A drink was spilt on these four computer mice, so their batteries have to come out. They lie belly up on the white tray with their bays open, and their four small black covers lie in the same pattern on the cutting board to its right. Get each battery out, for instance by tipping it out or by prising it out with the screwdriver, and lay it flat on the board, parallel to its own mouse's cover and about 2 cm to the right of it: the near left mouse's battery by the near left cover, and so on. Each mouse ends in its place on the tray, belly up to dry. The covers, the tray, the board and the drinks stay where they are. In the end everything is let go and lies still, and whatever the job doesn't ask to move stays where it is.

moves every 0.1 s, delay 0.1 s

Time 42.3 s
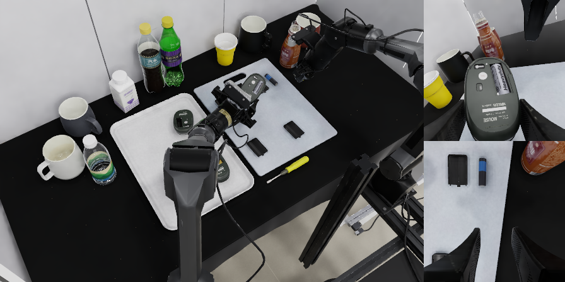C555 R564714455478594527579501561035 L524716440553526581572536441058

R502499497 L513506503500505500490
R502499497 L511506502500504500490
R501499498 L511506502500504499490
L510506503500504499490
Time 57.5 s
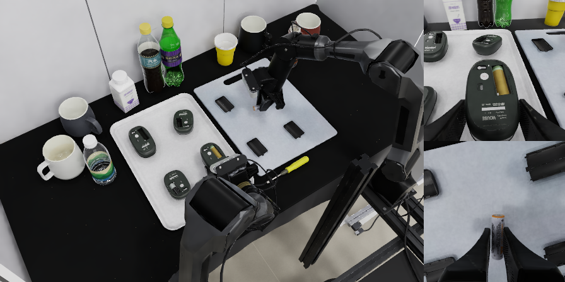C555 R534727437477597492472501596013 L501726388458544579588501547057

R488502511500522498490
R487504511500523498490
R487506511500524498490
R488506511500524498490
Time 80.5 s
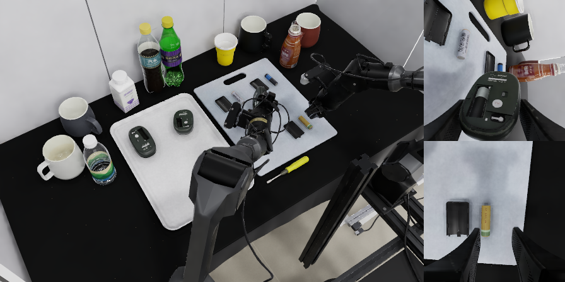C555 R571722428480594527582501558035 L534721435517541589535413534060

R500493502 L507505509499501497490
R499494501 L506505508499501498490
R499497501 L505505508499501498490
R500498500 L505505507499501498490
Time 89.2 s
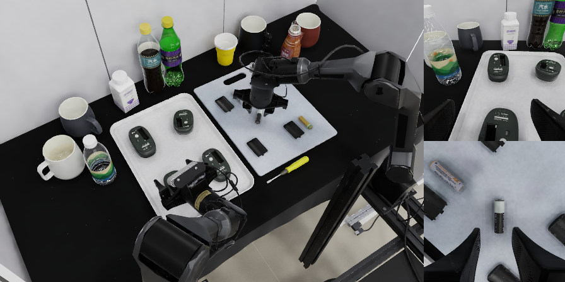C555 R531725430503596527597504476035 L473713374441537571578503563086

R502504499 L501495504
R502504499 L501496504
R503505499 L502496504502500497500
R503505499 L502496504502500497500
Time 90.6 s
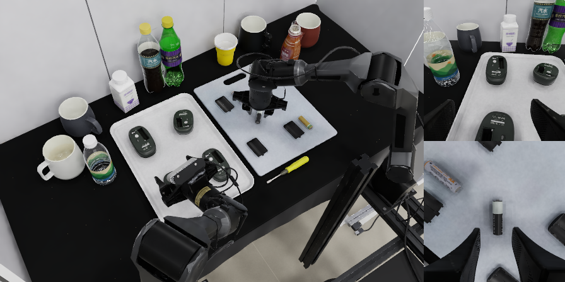C555 R532727430506596527597501474035 L474712375441538571577500563086

R502521509498499502500
R500520503497497502500
R499515501498498501487
R499510501498499501487
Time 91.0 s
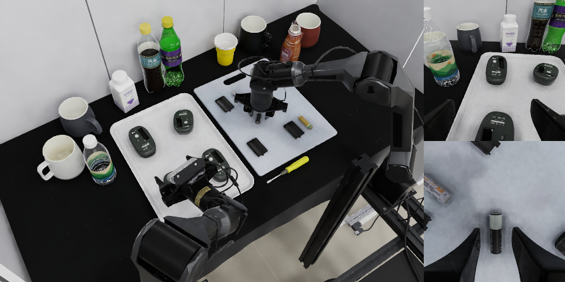C555 R533733433506596526597501475033 L474712375441538571577500563086

R499505500499500501493
R499503500
R500503500
R500503500
R500502500499500501477
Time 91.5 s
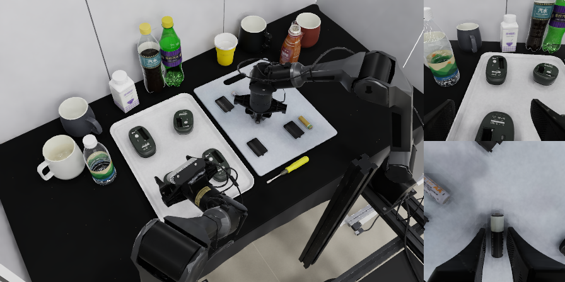C555 R533735433506597525597501475023 L474712375441538571577500563086

R500502500499500501477
R500501500499500500487
R500501500499500500487
R500496500500500500487
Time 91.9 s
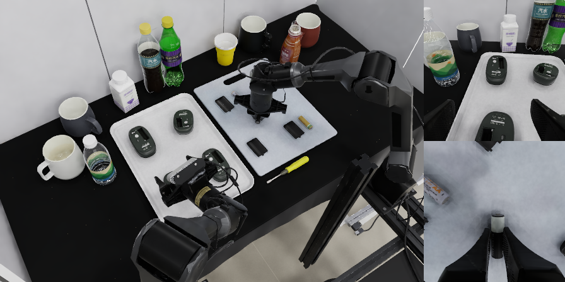C555 R533735433505597525597501475013 L474712375441538571577500563086

R500490500
R500481500
R499472500
R499474501
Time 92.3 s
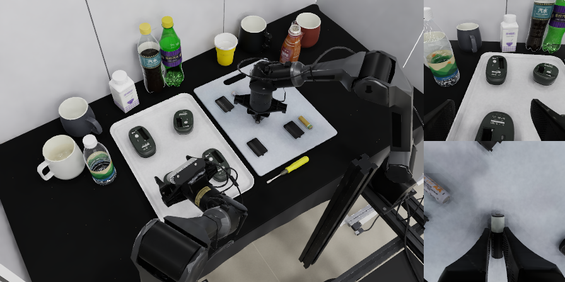C555 R533734433505597524597501475013 L474712375441538571577500563086

R499480501
R500488501
R500490500
R500490501
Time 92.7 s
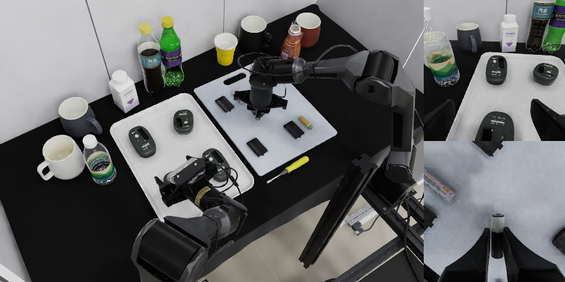C555 R533730433505597524597501475013 L474712375441538571577500563086

R499492501
R499495500
R500498500
hold
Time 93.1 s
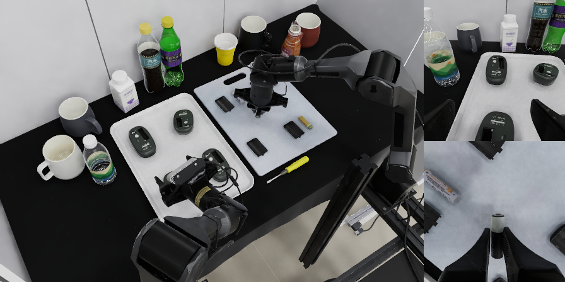C555 R533728433505597525597501475013 L474712375441538571577500563086

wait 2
R502499493500493501490
R504499487500486501490
R505500481500480501490
R503502477500476502490
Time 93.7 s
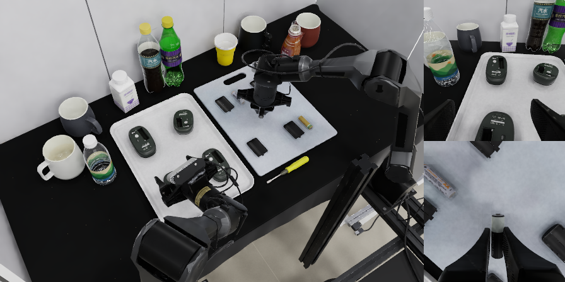C555 R535727431503597525598501483013 L474712375441538571577500563086

R503502476500475502490
R503503475501475503490
R503503475501475503490
R503503475501475503490
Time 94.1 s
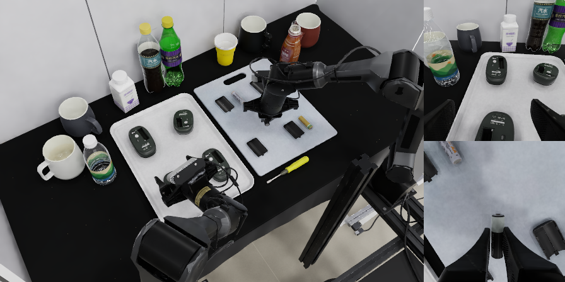C555 R537726424495597525600503510013 L474712375441538571577500563086

R503504476502475503490
R503506476502475503490
R502511478502476502490
R501515481501477500490
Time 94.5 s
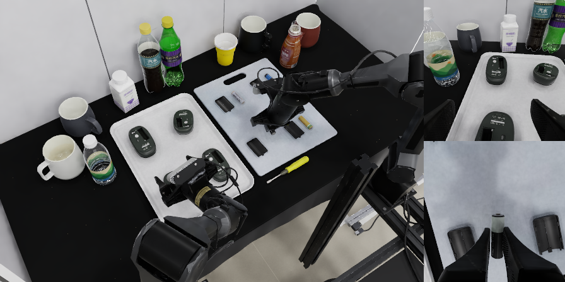C555 R539727417486596524593505536013 L474712375441538571577500563086

R500518487500482499490
R499519491500486498490
R498518495499492498490
R499520496499496496490
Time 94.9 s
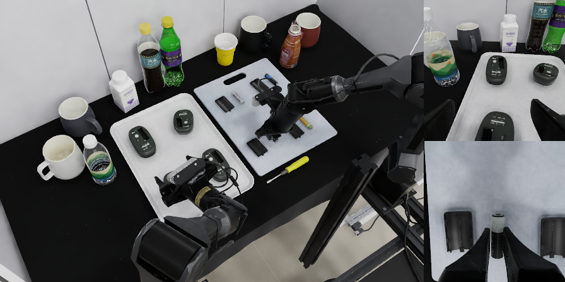C555 R540731413483596521585503553013 L474712375441538571577500563086

R500516497499498497490
R500512497
R499508498
R499508498
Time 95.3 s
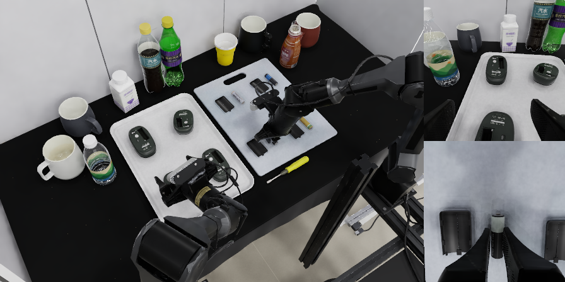C555 R540733413485597520584502555013 L474712375441538571577500563086

R499507497499499499515
R500507497499499499515
R500496498500500501511
R500485498502500504500
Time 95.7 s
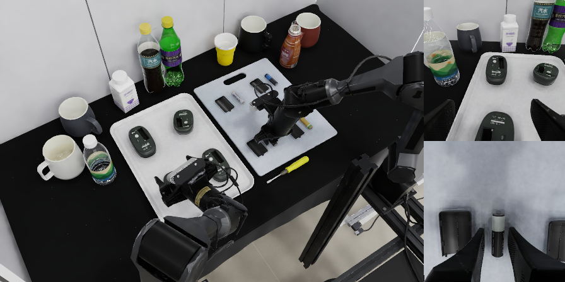C555 R540734413485597520583501555026 L474712375441538571577500563086

R507471491503501504500
R515459485505502504500
R524457480506501502533
R530459477506501501533
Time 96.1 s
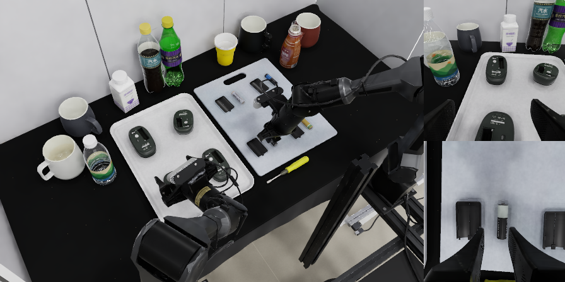C555 R541725409479595523583504556034 L474712375441538571577500563086

R523474485504501500519
R514487494
R507496500
R504498502
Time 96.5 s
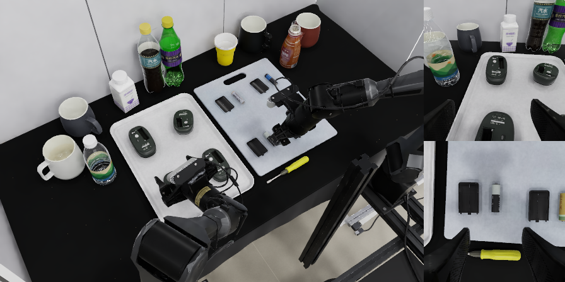C555 R547717404479594527583503556059 L474712375441538571577500563086

R504497502
R503498501
R502499501
hold
